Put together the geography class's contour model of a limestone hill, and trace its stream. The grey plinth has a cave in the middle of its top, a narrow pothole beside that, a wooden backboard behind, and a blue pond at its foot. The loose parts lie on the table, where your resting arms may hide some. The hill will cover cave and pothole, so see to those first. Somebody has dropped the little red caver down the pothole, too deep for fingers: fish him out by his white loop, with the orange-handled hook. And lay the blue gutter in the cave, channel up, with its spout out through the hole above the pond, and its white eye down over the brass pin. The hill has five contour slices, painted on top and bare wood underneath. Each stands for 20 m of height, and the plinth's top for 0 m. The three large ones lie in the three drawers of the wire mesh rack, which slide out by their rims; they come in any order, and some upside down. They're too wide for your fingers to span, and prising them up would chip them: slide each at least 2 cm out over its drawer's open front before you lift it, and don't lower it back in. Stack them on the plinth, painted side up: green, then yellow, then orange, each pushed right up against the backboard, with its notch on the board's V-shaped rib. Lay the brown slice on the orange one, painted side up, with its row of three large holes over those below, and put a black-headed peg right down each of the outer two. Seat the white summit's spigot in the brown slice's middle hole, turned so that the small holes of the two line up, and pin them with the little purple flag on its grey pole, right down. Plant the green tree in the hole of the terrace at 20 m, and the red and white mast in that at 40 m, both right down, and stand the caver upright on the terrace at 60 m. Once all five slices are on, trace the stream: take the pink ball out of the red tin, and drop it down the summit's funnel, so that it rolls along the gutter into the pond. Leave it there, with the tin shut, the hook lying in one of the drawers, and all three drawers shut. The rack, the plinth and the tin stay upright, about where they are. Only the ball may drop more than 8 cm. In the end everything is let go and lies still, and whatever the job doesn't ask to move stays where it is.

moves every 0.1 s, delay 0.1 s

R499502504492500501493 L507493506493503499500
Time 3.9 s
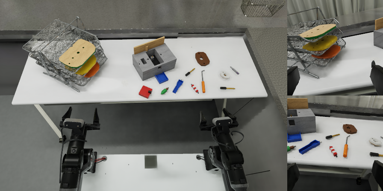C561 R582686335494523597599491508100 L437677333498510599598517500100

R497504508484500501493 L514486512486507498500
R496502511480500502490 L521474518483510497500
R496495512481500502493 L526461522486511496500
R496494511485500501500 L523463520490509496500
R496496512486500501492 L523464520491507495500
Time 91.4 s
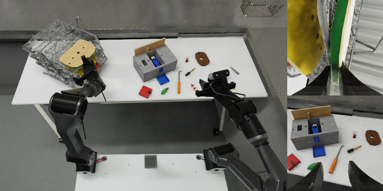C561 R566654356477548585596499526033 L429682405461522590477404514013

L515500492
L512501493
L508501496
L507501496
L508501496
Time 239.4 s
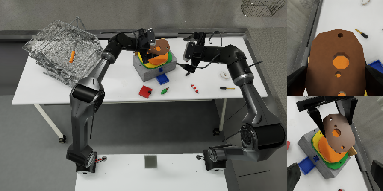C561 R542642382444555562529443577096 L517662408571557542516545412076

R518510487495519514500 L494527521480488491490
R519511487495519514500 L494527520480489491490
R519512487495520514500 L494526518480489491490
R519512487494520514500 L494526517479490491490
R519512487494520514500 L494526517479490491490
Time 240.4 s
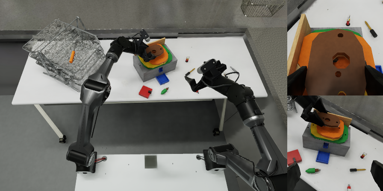C561 R557650363461548579582479553096 L514685422569562537546501411076

R520513489495518511500 L499489495
R520512490496518511500 L499490496
R519511490496518510500 L499491497
R513508497498513505500 L499494499
R508505504500507501500 L503501503
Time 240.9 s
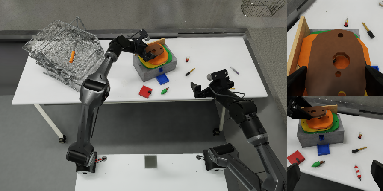C561 R564654355473549583595501530096 L513683421570561536545500411076

R504503509501502497500 L506508506
R501501511501500495500 L505509505
R501500511502500495500 L505515506
R501500511502500495500 L505516507
R501499510502499496500 L505515507
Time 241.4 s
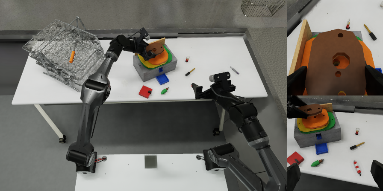C561 R566655354476549584597503526096 L514683423571560537545501411076

R500499508502499497500 L504512504
R500499505 L504512503
R500498503 L505512503
R500498501 L505512504
L505513504
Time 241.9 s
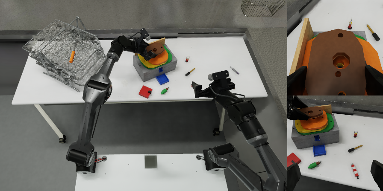C561 R566655356477548584596500527096 L515686426571560537545500411076

L505511503
L504509501
L504507500
L503506499
L503506499
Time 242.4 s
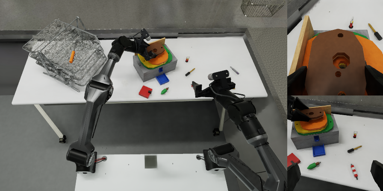C561 R566655356477548585596499527096 L515688427571560536545500411076

L503506499
L503505499
L501504500
L500503501
hold
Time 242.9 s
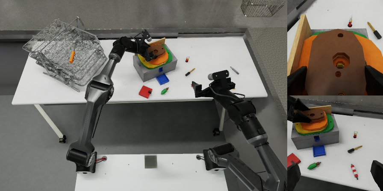C561 R566655356477548585596499527096 L516689426571561536545500411076

hold
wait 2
L500500501
L501500501501499498490
L501502501
L501504500
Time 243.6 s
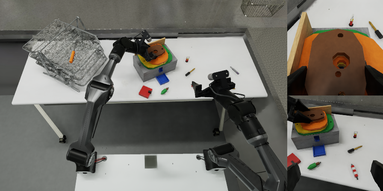C561 R566655356477548585596499527096 L516690427570561536546500411076

L502498499
L501498498
L501498498
L501498498
L501498498
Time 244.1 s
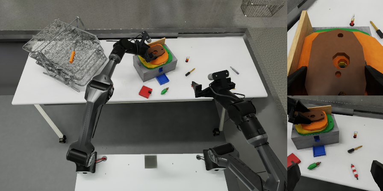C561 R566655356477548585596499527096 L516691427571560537546501411076

L501498498
L501498499
L501498499
hold
hold
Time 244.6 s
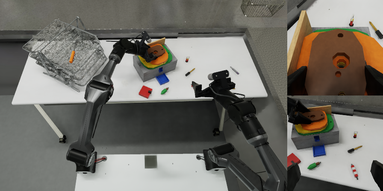C561 R566655356477548585596499527096 L516691427571560537546500411076

L500499500500500500514
L500499500500500500508
hold
L499502500
L499502500
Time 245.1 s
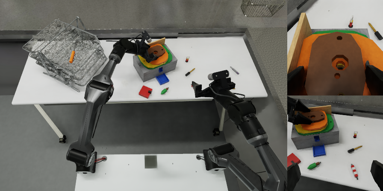C561 R566655356477548585596499527096 L517690426571560537546500411084

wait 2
L497495500
L494488499
L494481498
L493475497
L490466496
L488460494
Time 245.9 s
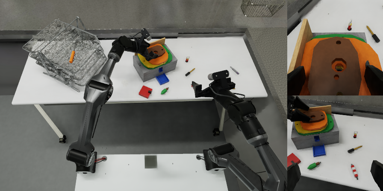C561 R566655356477548585596499527096 L516685426572559536546499411084

L490471496
L493485498
L496497500
L497502500
L497502501
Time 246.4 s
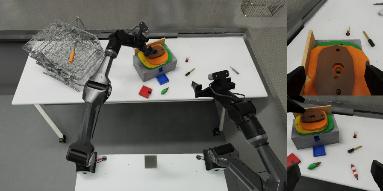C561 R566655356477548585596499527096 L514676425572559536545500411084

L498502501
L498502501
L498501501
hold
hold
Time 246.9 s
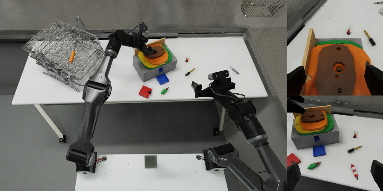C561 R566655356477548585596499527096 L513676425571560537546500411084

hold
hold
hold
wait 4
R510508509498505500500 L495500493497498502500
R520516517496509501500 L490498485493495503500
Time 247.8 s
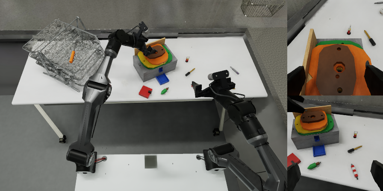C561 R566655356477548585596499527096 L513676425571560537546500411084

R528522524495512501500 L487496480491492504500
R521518519497509501500 L490494486494493503500
R521519519497510502495 L487494483495492503500
R524522521496511502495 L483496479495490504500
R529524523496513502500 L480496474494489504500
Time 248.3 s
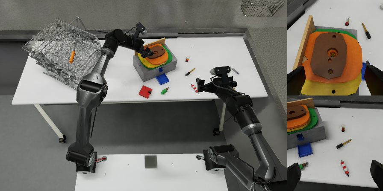C561 R575662364488554583599501513093 L507674417565567536554493416084

R522518517498510502500 L486497482496492503500
R522518517498510502500 L485498480497491503500
R525519519497512502500 L481499475497490504500
R529523522496514502500 L478500470496488505500
R522514516498510501500 L485501479498492504500
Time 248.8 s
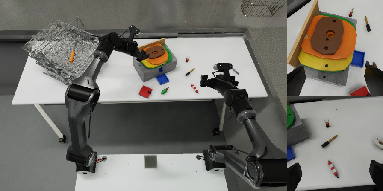C561 R584672373500560580600503497092 L499669406556572540566491425084

R523511517499510501495 L484502479499492504500
R525512520499511501495 L481503476499491504500
R529516523498513502500 L478503472499489505500
R522510516499510501500 L484505481499492504500
R523509516499510501500 L484505481501493504500
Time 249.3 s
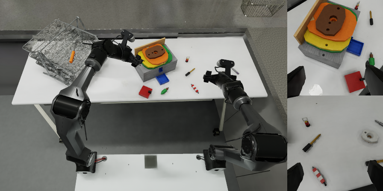C561 R594681381512565575598504481088 L491665395548574547575492435084

R526511518499511500500 L481506478501492504500
R530515521498513501500 L477506474502490504500
R523509514499510500500 L483507483502493504500
R524508513499510500500 L482507484503493503500
R528509515498511500500 L480508481503493503500
